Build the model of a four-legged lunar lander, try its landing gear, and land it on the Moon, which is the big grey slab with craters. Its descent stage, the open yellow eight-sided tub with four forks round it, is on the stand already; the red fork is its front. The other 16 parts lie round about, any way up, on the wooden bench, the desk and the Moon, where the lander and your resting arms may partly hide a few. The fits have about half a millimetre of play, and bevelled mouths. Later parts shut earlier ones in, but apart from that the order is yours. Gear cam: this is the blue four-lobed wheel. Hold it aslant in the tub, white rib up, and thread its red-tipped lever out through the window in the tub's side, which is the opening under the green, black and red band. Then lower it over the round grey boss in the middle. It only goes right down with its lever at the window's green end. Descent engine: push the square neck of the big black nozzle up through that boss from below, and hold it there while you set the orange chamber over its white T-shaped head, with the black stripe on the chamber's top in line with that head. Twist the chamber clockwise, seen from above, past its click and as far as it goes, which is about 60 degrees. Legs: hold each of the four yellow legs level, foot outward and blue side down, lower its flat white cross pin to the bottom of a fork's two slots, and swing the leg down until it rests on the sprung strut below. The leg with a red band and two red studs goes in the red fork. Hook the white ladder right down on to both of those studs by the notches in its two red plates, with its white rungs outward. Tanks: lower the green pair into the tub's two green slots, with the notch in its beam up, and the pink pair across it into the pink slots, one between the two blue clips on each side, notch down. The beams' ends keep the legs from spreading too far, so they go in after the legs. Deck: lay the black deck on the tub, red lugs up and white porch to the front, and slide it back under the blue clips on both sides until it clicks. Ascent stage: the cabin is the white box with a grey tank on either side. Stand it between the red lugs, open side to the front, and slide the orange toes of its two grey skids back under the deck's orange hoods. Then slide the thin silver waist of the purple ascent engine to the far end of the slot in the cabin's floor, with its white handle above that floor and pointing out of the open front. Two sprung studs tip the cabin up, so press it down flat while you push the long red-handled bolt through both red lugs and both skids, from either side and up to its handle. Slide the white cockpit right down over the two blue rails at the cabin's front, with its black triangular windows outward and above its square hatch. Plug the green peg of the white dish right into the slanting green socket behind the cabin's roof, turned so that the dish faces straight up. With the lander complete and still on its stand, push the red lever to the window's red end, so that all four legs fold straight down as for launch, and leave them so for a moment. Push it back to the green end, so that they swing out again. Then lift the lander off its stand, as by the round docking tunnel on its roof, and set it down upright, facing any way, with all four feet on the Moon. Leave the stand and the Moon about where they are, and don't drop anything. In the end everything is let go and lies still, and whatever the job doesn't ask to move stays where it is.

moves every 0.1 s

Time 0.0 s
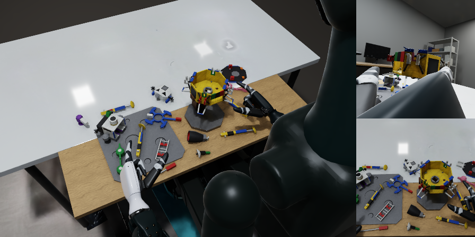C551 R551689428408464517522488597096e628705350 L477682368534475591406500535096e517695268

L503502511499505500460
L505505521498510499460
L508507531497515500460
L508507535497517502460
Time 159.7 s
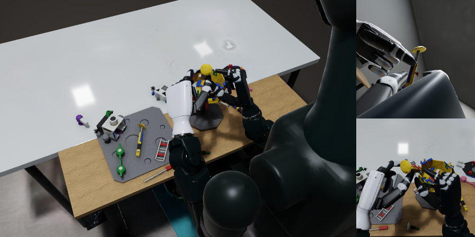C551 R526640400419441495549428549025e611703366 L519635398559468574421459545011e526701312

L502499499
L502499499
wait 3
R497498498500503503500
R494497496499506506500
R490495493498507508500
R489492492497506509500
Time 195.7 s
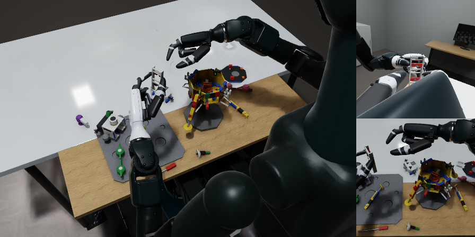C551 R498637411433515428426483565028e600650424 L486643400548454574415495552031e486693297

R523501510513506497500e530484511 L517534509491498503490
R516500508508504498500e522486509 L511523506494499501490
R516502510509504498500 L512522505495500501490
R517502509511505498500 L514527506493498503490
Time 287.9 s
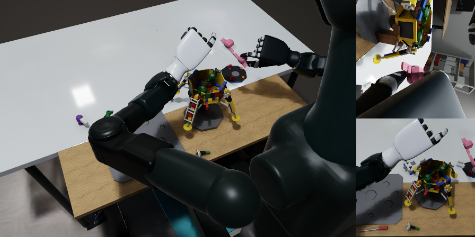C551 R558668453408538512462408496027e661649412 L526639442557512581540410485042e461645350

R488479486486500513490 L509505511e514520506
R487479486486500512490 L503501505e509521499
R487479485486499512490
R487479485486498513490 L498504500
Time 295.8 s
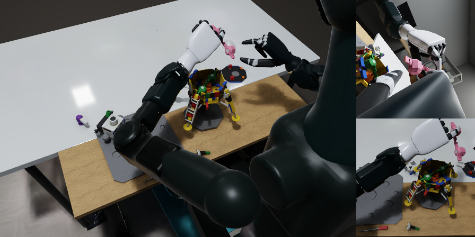C551 R553648438400496497502410544041e660661406 L533640452554515583547413485027e472656356

hold
R503506507505498494486 L496500498494496500490
R506512515509497487486 L493500496487493500490
R509514523511498483494 L493499492485493501490
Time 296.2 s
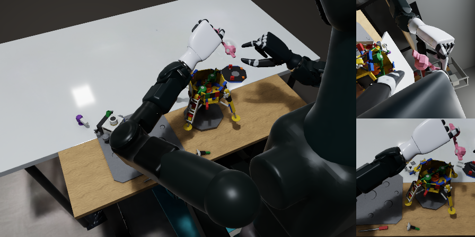C551 R554652440400506493492408539034e661658407 L532641451548526584547412500027e470655355

R510511523511498483500 L492500493485493502490
R509512521511499483500 L493502493485493503490
R508513521512499484500 L495503492485493504490
R506515519511499484500 L495505492485494506490
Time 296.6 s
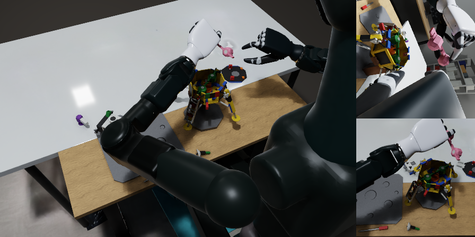C551 R557659447405530492469408526034e663649411 L528645449537547580550417526027e466651353

R505516519511500484500e496474512 L496507492484495506490
R505516519511500484500e495474512 L496507493485494507490
R505512521512500484500 L496506494486494508490
R504510522513501485500 L498506494485495508490
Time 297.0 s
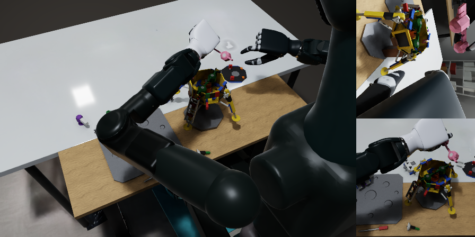C551 R559667453414551498449415514034e661641414 L526650447525568569553431549027e465644356

R503516518511500485500 L498506494485495509490
R502518515510500485500e491483510 L496506495486495510490
R501518515511501485500e489482511 L496507495487495510490
R499513517513501485500 L496507496487495511490
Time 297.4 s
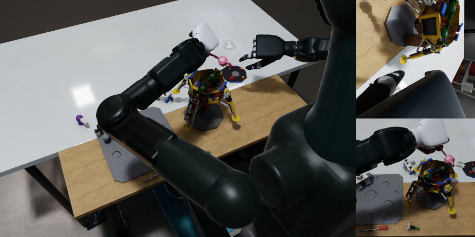C551 R562678458429570505430428505034e658637417 L523654444509583554556450566027e466635360

R499509519513501486500 L497507496486495511490
R499514517512501486500 L497506496487496512490
R499519516512501486500 L497506496487496512490
R498520515512502487500 L496509496487495512490
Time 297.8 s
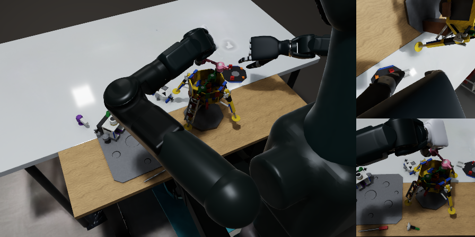C551 R564685465445581519417445496034e655635420 L520659442492593536556474579027e471627366

R497519514512502487500e483494509 L496510496488495513490
R496520511512501487500e482494509 L498515497490496511490
R493515512513501487500 L500520498492497509490e515486512
R491512513514501489500 L501522498495499505490e508492506
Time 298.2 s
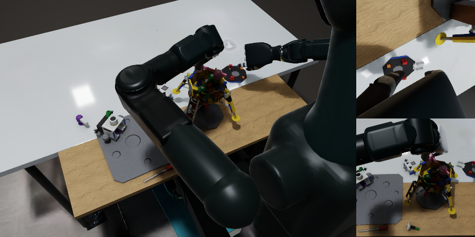C551 R565694471463586535407464492034e649634423 L519666440477595523554493584027e477623371

R492517512513501489500 L500519500499500503490
R493522510512502488500 L501510500
R492524509513503488500 L501505500
R489525507513502489500 L501502500
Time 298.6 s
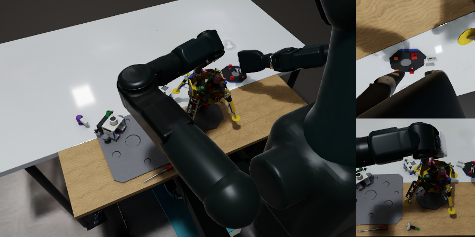C551 R565702476481583552402483491034e642638425 L519669440476594522554494584027e478623371

R487527505512501490500
R488519501507500494500 Le500494500
R488517500505500497500 Le500493500
R490515505506501497500
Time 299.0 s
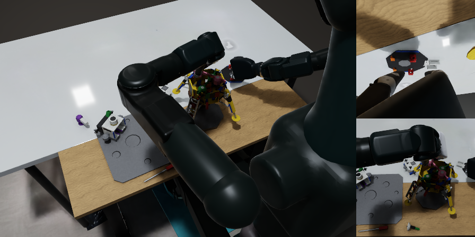C551 R562709479489578562401493491033e635643425 L519671440475594522554494584027e478622371

R494517506505501497500 L501497501
R492515502504500498500 L501498501
R494509501
R496507501
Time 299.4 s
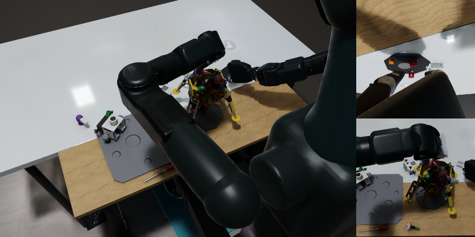C551 R561714480492576565400496492033e631647425 L520670440476594523554494584027e478622371

R498506502
R499507503
R498508503500499499500
R498508503
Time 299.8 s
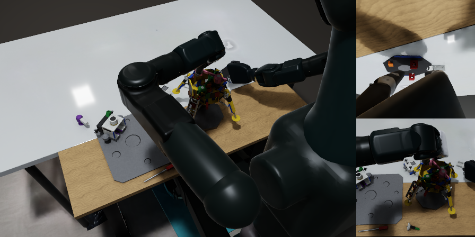C551 R562716482492576565400496492033e630648425 L520670440476594523554494584027e478622371

R498506502
R498504501
R498503499
R498501499
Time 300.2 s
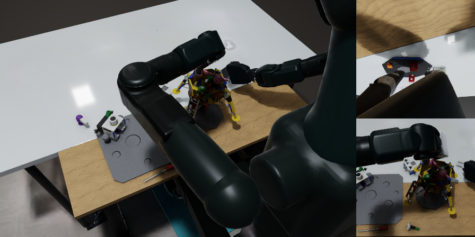C551 R561717482492576565400497492033e629649425 L520670440476594523554494584027e478622371

hold
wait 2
L500503500
L499506500
L499507499499500501490
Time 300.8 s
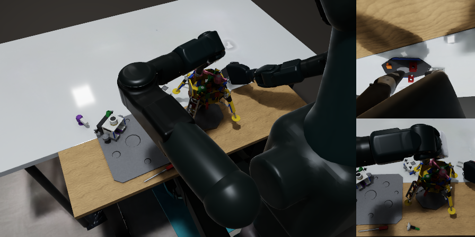C551 R561717482492576565400497492033e629649425 L520670440476594523554494584027e478622371

L499508499
L499509499
L499508499
L500505499
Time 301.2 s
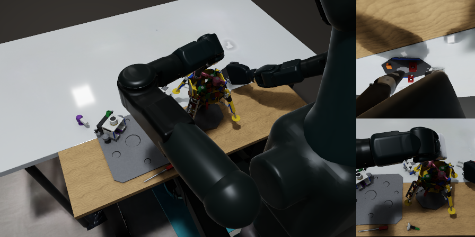C551 R561717482492576565400497492033e629649425 L519672440475594522554495584027e478623371

L500503500
hold
hold
hold
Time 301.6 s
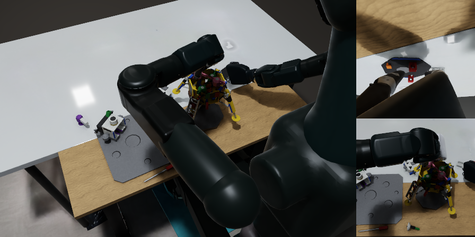C551 R561717482492576565400497492033e629649425 L519673440475594522554495584027e478623371

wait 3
L501501500
L502502499501500501490
L502501499
L501501499
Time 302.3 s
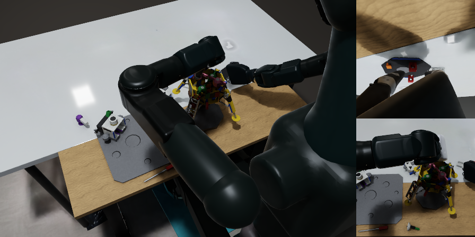C551 R561717482492576565400497492033e629649425 L519673440475594523554494584027e478624371

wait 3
L499502500499499500490
L498503500
L500505499
L500507499
L500508499
L500500500
hold
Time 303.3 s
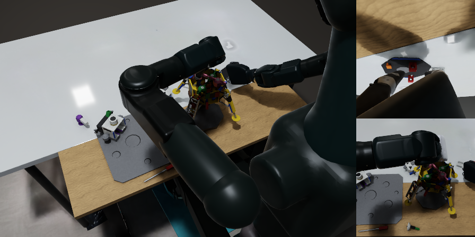C551 R561717482492576565400497492033e629649425 L519674440475594523554494584027e478624371

L500500499
hold
hold
L499500498501500500490
L499499497
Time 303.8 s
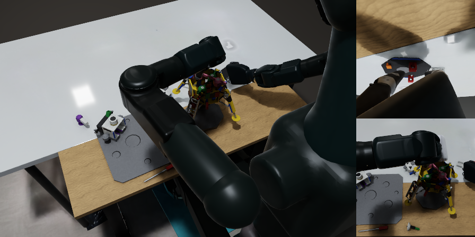C551 R561717482492576565400497492033e629649425 L520674440475594523554494584027e478624371

L499502498
L499503500
L499504500
L499505500
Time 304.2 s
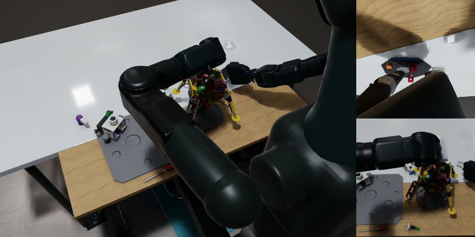C551 R561717482492576565400497492033e629649425 L520674440475594523554493584027e478624371

L499507500
L499508500
L500506501
L500506500
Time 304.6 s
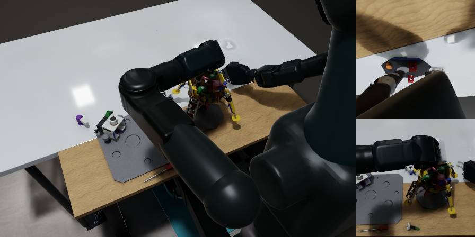C551 R561717482492576565400497492033e629649425 L519676440474594523554494584027e478626371

L500507500
L501507500
L501507500
L501508500
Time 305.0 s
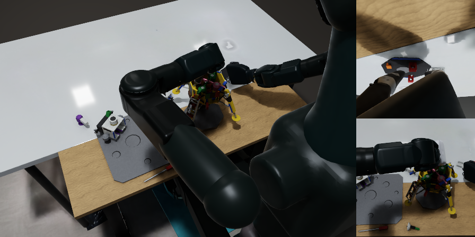C551 R561717482492576565400497492033e629649425 L519679440474594523554494584027e478627371

L501508500
L501507500
L500505499
L500504499
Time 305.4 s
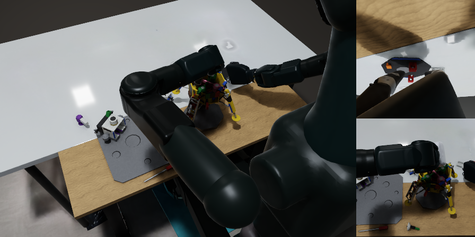C551 R561717482492576565400497492033e629649425 L519680440474594524554494584027e478628371

L500500500
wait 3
L499498501500500500526
L498497502500500500526
L499497501500500500520
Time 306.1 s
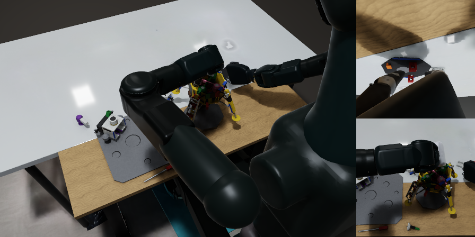C551 R561717482492576565400497492033e629649425 L519680440475594523553494584040e478628371

L500498501501500500506
L501498501
hold
L501496500
L502493499
L504488498
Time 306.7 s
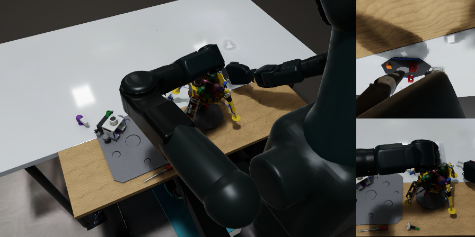C551 R561717482492576565400497492033e629649425 L520679439474594523554494584041e478627371

L504485497
L505480497
L505478497
L504484499
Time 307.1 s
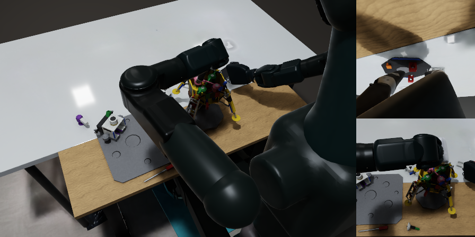C551 R561717482492576565400497492033e629649425 L521674438474594523554494584041e478624372

L501492500
L500498500
hold
hold
R500503503
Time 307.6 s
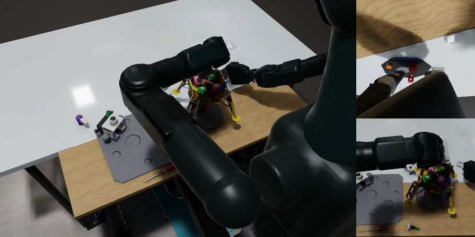C551 R561717482492576565400497492033e629649425 L522672438474594524554494584041e479623372

R499506506
R499509507
R498509506
R499506503
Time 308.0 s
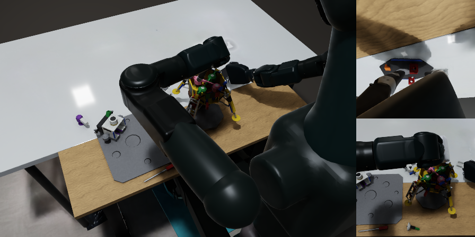C551 R561720485492576565400497492033e627651425 L522672438474594524554494584041e479623372

R499505502
R499506503
R499507505
R499507504
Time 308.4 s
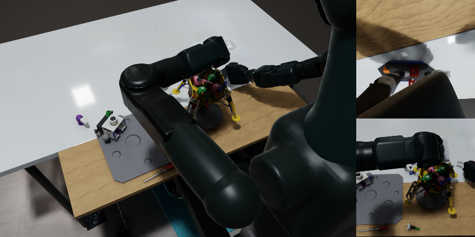C551 R561722487492576565400497492033e625653424 L522672438474594524554494584041e479623372

R498506504
R499504502
R499502500e501505498
hold
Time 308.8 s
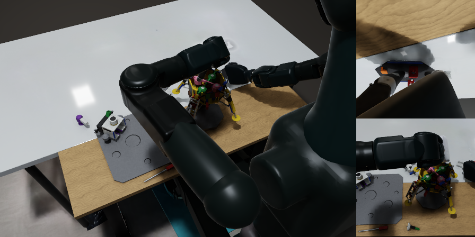C551 R561723488492575566400496492033e624654424 L522672438474594524554494584041e479623372

R500502498
R501503498
hold
hold
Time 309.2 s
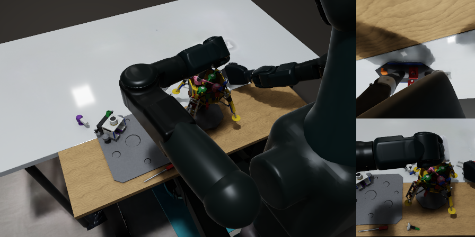C551 R561723487492575565400496492033e625654423 L522672438474594524554494584041e479623372

R500500500500500501470
R500500500500500501470
R500500500500500500491
R500500500500500500491
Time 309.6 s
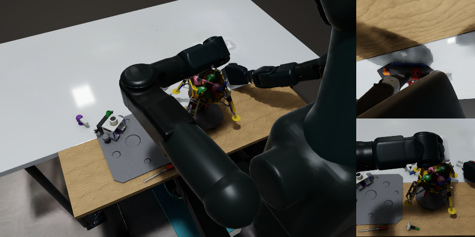C551 R561723487492575565400496492015e625654424 L522672438474594524554494584041e478623372

R500500500500500500491
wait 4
R499488500 L497490495500499501496
R498476501 L495481490501499502500
R493463501500496501491 L493469485504499502500
R490452505502494503491 L491463480504499502500
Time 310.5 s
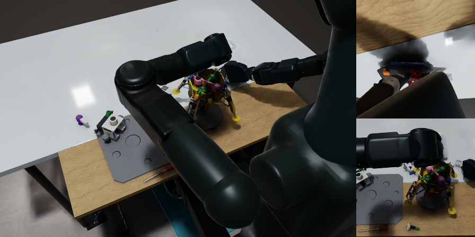C551 R559717485489576564401496488015e627649425 L520665433472593524552494585041e476618370

R486444503502491504491 L482461477506498503500e481463484
R484441500502490504491 L475459477508497504500e477460478
R487445499502491503491 L465470488509497504500
R489450498502491502491 L461483498509497503500
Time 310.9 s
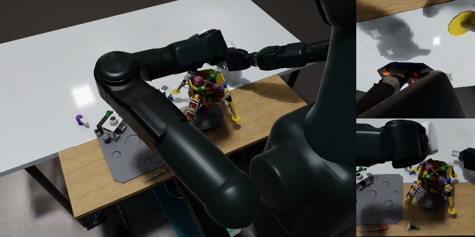C551 R552699483477576562404492474015e631638427 L511651427468589533550486586041e468608363

R491457497502492502491 L461494502508496501500
R493458494502492502491 L461501503506496501500
R493460491502492502491e508469502 L461505504506496502500
R494461490501492502491e507468501 L460506505506496502500
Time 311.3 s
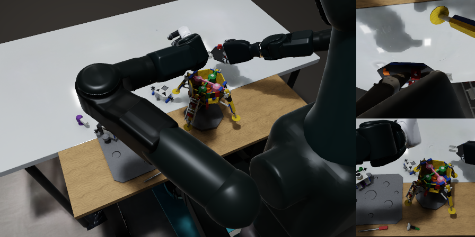C551 R549687478469575558408491462015e634629428 L497649429465584541546478586041e460609355

R492459488502492502491 L460509502504496502500
R490458485502492502490 L459512500503495503500
R490464482502491501490 L461512500503495504500
R489468480502491501490 L462514498502496504500
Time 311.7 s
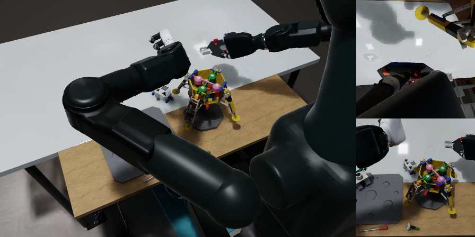C551 R545675471461574555413490452015e635621428 L483652430459580544542474587041e454613348

R488470477501491501490 L462515496501497505500e487519481
R488472475501490501490e500474498 L461516494501496505500e488521481
R487476473501490501490e497474498 L464519492500496504500
R484475472502490501490 L464520490499496505500
